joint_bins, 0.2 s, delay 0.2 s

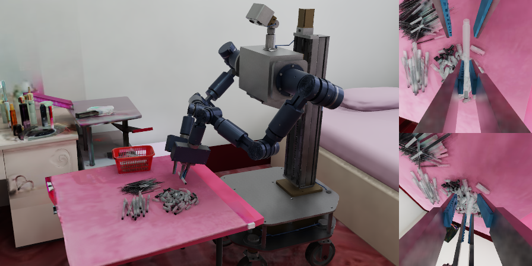R joints 140 -99 12 71 32 -63 -17, 450 13 81, 35 41 -84, -92 0 -38, 32. L joints -113 -109 148 -82 -2 94 31, 445 67 85, 25 -17 -95, -97 1 -26, 8. Camera 947 1678 908, -32 -88 -34, -94 34 0

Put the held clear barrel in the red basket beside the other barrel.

127 126 126 127 126 128 131 51 128 128 128 128 128 128 128 0
